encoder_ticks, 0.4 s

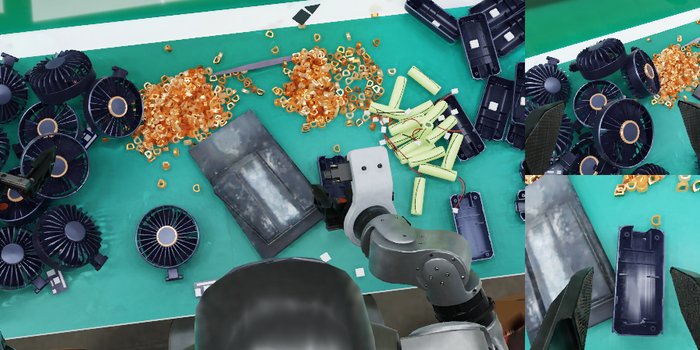R joints 2 -23 3 -43 79 64 -52, 221 -102 52, 62 22 -75, 7 -97 -22, 55. L joints -15 57 33 -21 -19 75 -58, 295 271 180, 72 -34 -61, -40 -92 4, 82. Camera 69 15 905, 20 -3 -98, -12 -99 0
2073,1790,2085,1563,2951,2781,1458,55,1882,2696,2426,1807,1830,2906,1383,82

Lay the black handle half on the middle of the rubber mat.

2117,1784,2052,1601,2890,2717,1609,56,1882,2696,2426,1807,1830,2906,1383,82
